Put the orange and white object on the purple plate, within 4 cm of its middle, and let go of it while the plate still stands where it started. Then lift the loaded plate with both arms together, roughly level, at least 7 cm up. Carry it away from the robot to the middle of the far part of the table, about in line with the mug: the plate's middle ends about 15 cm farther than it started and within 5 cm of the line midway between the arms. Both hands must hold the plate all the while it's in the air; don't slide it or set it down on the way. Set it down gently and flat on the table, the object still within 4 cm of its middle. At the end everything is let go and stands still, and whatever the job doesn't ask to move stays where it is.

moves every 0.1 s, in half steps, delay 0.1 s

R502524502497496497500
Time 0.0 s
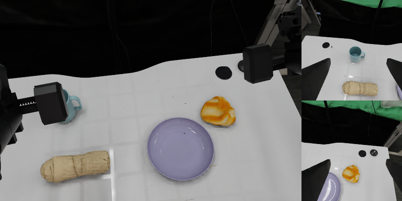C558 R560609351479563574596500528087 L440609320480564574597501526087

R505546505491492494500
R506586510481484486500
R508608512472476479500
R510626512463468473500
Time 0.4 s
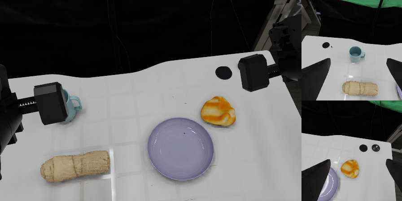C558 R561621352477571566594497535087 L440609320480564574597501526087

R512624513459464471500
R510628512456462468500
R510624512456460468500
R512624511458460468500
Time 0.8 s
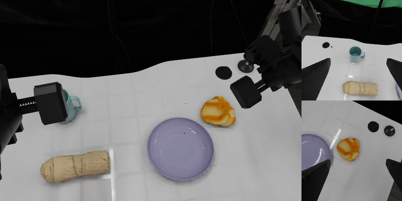C558 R563643354479589541583494556087 L440609320480564574597501526087

R512624511460462469500
R510622510465468474500
R506618510470474477500
R505592505482484488500
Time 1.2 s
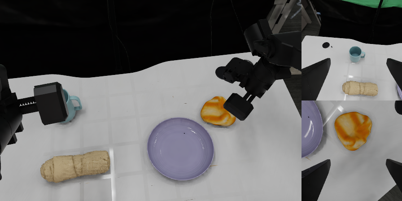C558 R565671356494600506562499578087 L440609320480564574597501526087

R501566504493492494500
R502532502
R502512502
R502498502
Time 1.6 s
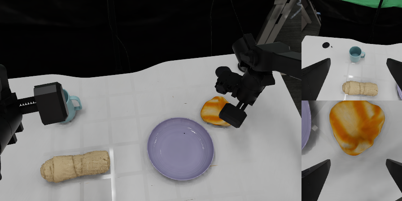C558 R565683356497600500558501581087 L440609320480564574597501526087

hold
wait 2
R502518500
R500536500
R500552500500498500500
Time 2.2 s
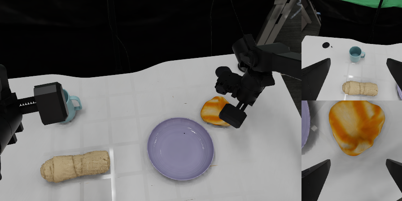C558 R566685356497600500558501581087 L440609320480564574597501526087

R498558500
R491550504
R485538511
R481526514
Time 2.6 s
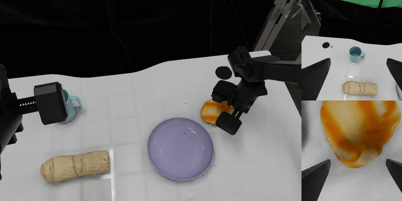C558 R565695357498600500557501582087 L440609320480564574597501526087

R481518514
R490510506
R498504502
hold
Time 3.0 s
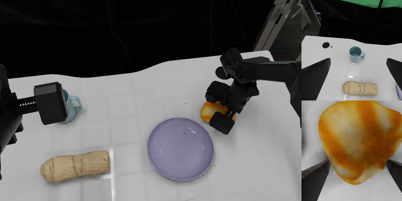C558 R562699359498600500557501582087 L440609320480564574597501526087

hold
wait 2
R500500500500498500494
R500500502500498500494
R498500500500500500488
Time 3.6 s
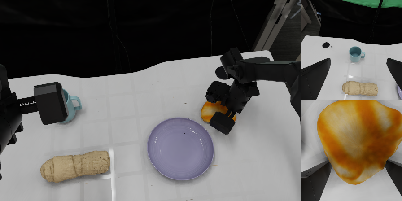C558 R562699359498600500557501582080 L440609320480564574597501526087

R500500500500500500488
R502500500500500500488
R500500500500500500488
R500500500500500500488
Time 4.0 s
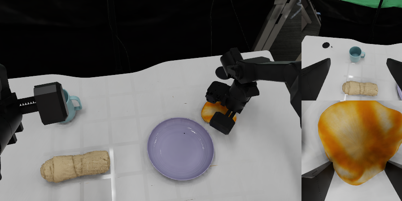C558 R562699359498600500557501582070 L440609320480564574597501526087

R500500500500500500488
R500500500500500500488
R498500500500500500494
R500500500500500500494
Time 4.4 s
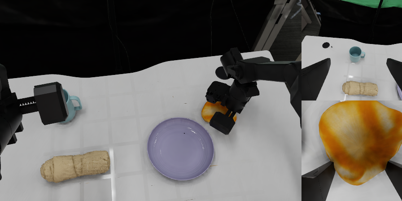C558 R562699359498600500557501582068 L440609320480564574597501526087

R500476500500500500494
R500452498500500500504
R492434492500506500500
R482432482500510502500
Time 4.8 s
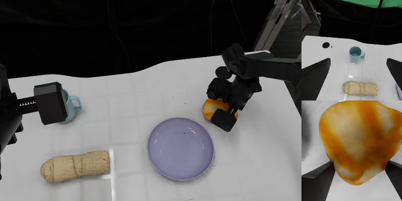C558 R562693358498600500557501582069 L440609320480564574597501526087

R463452465500518502500
R449472454500524502500
R428492435498534502500
R418500427500542502500
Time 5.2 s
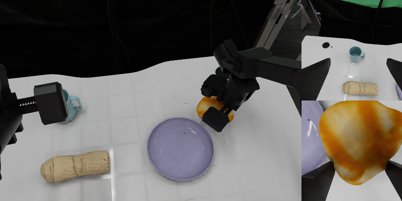C558 R554684351497600500568502574069 L440609320480564574597501526087

R411502421500546502500
R410502423500546502500
R414510424498540502500
R416518424498536502500
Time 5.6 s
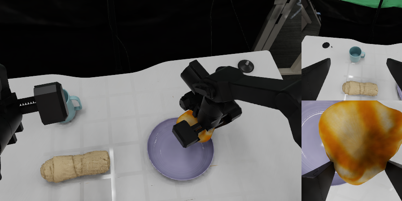C558 R536684336497600501587502550069 L440609320480564574597501526087

R435518443500522502500
R448516456500512500500
R476510478
R494504490
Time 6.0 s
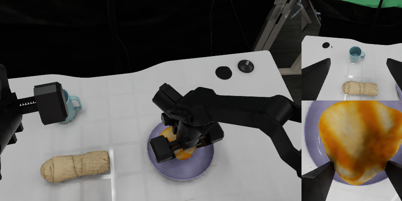C558 R524687325497600501593502537069 L440609320480564574597501526087

hold
hold
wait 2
R502518498
R505532497
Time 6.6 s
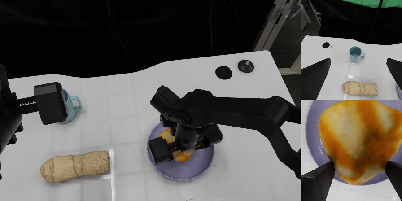C558 R523688325498600501593502536069 L440609320480564574597501526087

R505542495
R505540495
R505534497
R503524497
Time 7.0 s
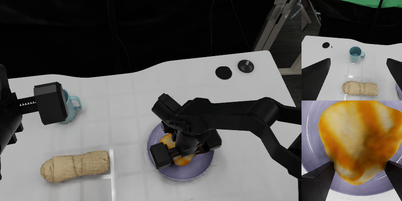C558 R524695324497600501593502536069 L440609320480564574597501526087

R500512498
R500504500
hold
hold
